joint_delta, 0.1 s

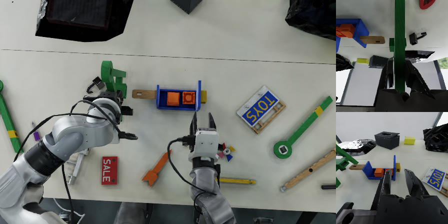R joints -8 -2 28 -34 9 42 -33, 321 -46 94, 97 5 -23, 5 -100 0, 27. L joints -61 68 -45 -11 58 -37 -61, 354 168 110, 66 2 -75, -5 100 -1, 16. Camera 145 19 834, 24 2 -97, 10 -100 0

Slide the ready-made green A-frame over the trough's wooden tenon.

R498505513502508514474501 L510477490496520518488484
